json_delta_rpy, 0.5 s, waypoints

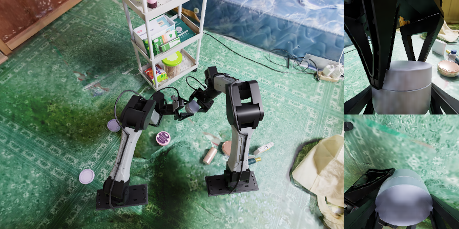R 393 -137 189, 8 48 -88, -64 -65 -41, 64. L 395 -119 162, -1 -99 -11, -100 2 -8, 64. Camera -114 14 1070, 47 -3 -88, -11 -99 -2

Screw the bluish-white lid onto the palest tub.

{"right": {"position": {"x": -2.2, "y": 0.5, "z": -0.2}, "rotation": {"roll": 0.0, "pitch": 1.1, "yaw": -0.9}, "grip": 0.24}, "left": {"position": {"x": -0.2, "y": -2.9, "z": 0.5}, "rotation": {"roll": -0.1, "pitch": -1.5, "yaw": 0.3}, "grip": 0.24}}
